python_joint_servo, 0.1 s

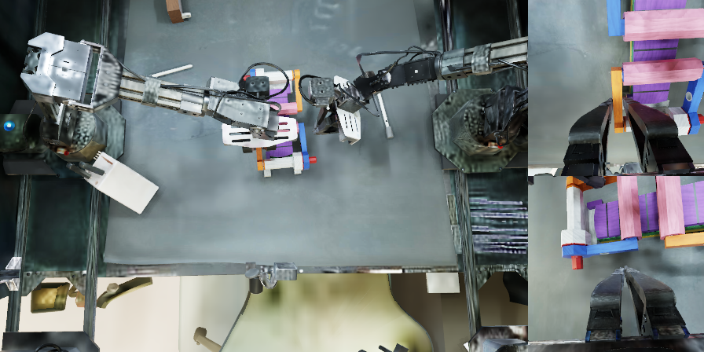R joints -11 -3 47 63 22 -63, -5 -89 66, -24 58 -78, 96 5 -26, 0. L joints -6 20 2 3 68 -102, -43 46 74, 5 1 -100, 6 -100 -1, 11. Camera -291 28 1039, 18 1 -98, -1 -100 -1
right.servo_j([-0.195, -0.052, 0.820, 1.102, 0.392, -1.104])
right.gripper.move(0.000)
left.servo_j([-0.112, 0.342, 0.041, 0.055, 1.187, -1.783])
left.gripper.move(0.011)

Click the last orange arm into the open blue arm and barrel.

right.servo_j([-0.203, -0.063, 0.833, 1.106, 0.393, -1.112])
left.servo_j([-0.137, 0.339, 0.040, 0.101, 1.210, -1.814])
left.gripper.move(0.000)
